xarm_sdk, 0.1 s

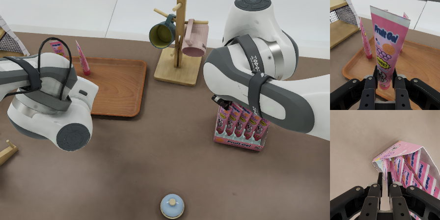R 521 -109 158, 1 -1 -100, 76 -65 2, 11. L 549 372 126, 76 39 -52, 46 -89 0, 25. Camera 2 2 851, 57 7 -82, 12 -99 -1
right.set_servo_cartesian([521.2, -109.3, 157.9, 179.1, 0.0, 49.4])
right.set_gripper_position(105)
left.set_servo_cartesian([549.3, 371.6, 125.9, 179.9, -58.9, 27.6])
left.set_gripper_position(246)

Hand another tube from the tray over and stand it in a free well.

right.set_servo_cartesian([520.3, -110.3, 177.6, 179.1, -0.5, 48.6])
right.set_gripper_position(107)
left.set_servo_cartesian([539.9, 337.3, 133.8, 180.4, -58.8, 24.5])
left.set_gripper_position(1)
